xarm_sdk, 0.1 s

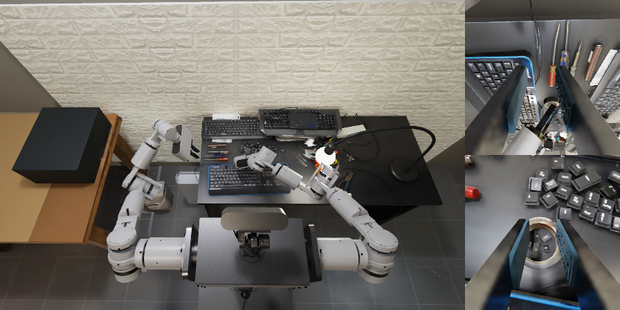R 583 -11 38, 62 13 -77, 21 -98 0, 23. L 539 253 138, 7 -38 -92, 100 -1 8, 26. Camera -113 38 1283, 49 2 -87, 1 -100 -2
right.set_servo_cartesian([583.4, -11.0, 38.4, 179.9, -39.4, 12.3])
right.set_gripper_position(211)
left.set_servo_cartesian([539.2, 253.0, 137.7, 175.3, 22.1, 87.8])
left.set_gripper_position(233)

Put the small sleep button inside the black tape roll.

right.set_servo_cartesian([589.6, -40.9, 48.7, 180.4, -38.6, 5.1])
left.set_servo_cartesian([539.2, 252.9, 137.7, 175.3, 22.2, 87.7])
left.set_gripper_position(230)
